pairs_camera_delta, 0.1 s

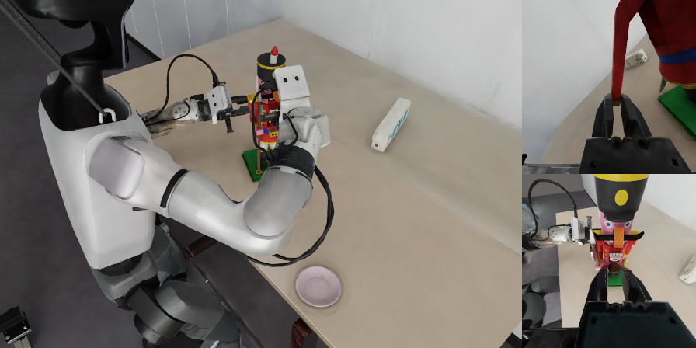R 36 -110 756, -24 -21 95, 96 -21 20, 18. L -13 -168 928, 96 -19 20, 20 98 -6, 11. Camera 624, 0 -73 -69

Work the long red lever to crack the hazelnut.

R: position x=+0 y=+0 z=+0 rotation rx=+0.0 ry=-0.1 rz=+0.1 grip=-13 | L: position x=-4 y=-22 z=-5 rotation rx=+10.3 ry=-2.4 rz=+1.9 grip=-11
